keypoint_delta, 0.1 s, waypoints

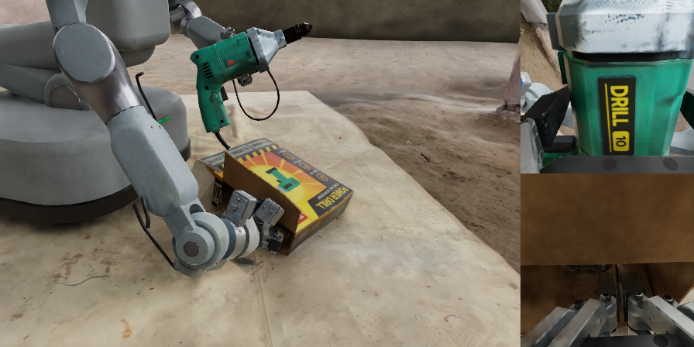R 63 503 781, 56 43 71, 72 16 -67, 4. L -53 120 894, 5 -12 -99, -36 -93 10, 89. Camera 532, 0 41 91, 100 0 0

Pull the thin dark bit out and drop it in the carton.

R500501499496499504504501497 L499498500513535497484463503
